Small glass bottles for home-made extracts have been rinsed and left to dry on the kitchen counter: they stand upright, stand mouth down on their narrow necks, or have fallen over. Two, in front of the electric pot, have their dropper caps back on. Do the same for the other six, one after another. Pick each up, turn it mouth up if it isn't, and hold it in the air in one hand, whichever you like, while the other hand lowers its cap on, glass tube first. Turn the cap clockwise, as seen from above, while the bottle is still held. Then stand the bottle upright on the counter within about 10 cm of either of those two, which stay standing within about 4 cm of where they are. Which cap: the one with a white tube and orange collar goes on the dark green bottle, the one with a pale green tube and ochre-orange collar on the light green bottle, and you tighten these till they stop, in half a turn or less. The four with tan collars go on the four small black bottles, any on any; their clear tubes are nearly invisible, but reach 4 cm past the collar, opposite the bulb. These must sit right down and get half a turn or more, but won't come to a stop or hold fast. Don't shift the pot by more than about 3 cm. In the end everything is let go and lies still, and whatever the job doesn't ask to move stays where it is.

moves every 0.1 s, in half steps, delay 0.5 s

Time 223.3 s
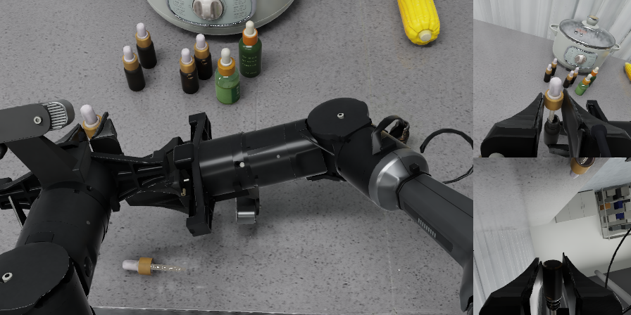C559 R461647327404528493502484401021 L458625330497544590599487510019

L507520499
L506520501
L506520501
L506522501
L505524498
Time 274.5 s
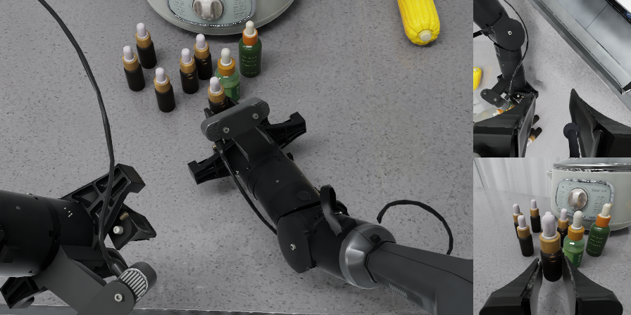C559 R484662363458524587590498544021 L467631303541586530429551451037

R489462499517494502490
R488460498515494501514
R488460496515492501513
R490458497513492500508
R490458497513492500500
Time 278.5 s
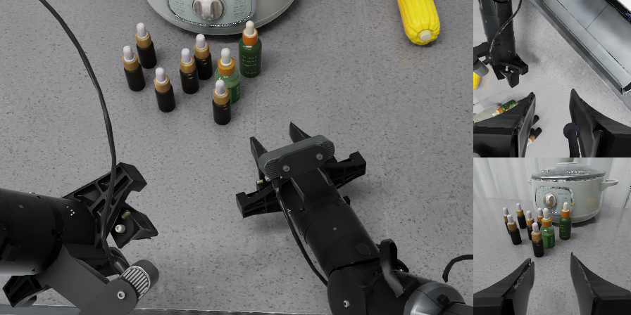C559 R500656347465523591594501535039 L467631304541586530429551451037

hold
hold
hold
hold
hold
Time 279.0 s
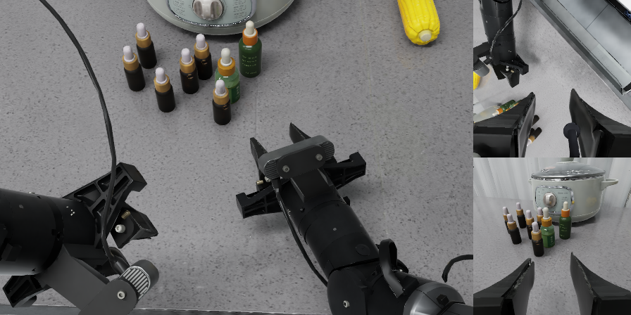C559 R500656347465523591594501535039 L467631304541586530429551451037

hold
hold
hold
hold
hold
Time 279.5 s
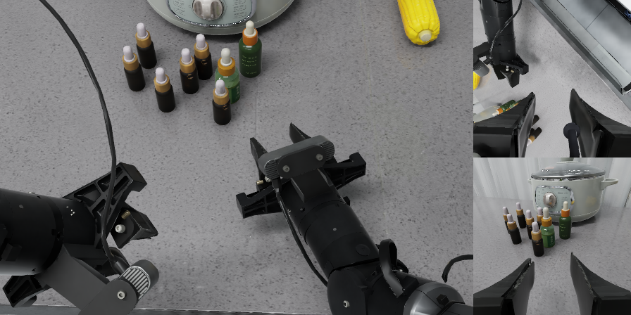C559 R500656347465523591594501535039 L467631304541586530429551451037

done
